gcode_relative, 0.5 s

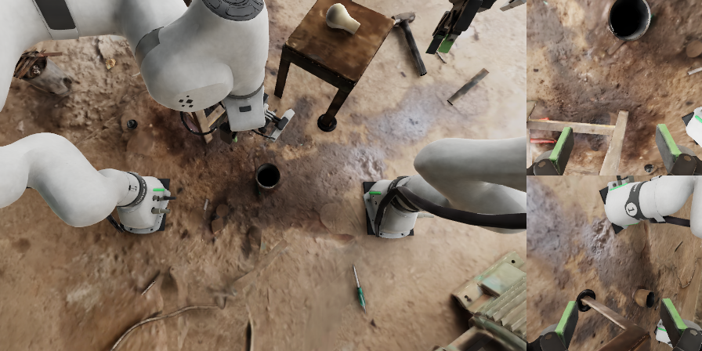R 377 -471 313, -70 19 -69, -62 32 72, 91. L 162 67 293, 3 7 -100, -86 52 1, 91. Camera -81 2 809, 20 1 -98, 2 -100 -1

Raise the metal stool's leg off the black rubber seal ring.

T1 G91 G1 X8.2 Y20.3 Z-22.2 A7.8 B9.7 C-26.3 S90.8
T2 G91 G1 X23.6 Y-100.9 Z-67.5 A4.4 B-4.4 C-27.0 S90.8
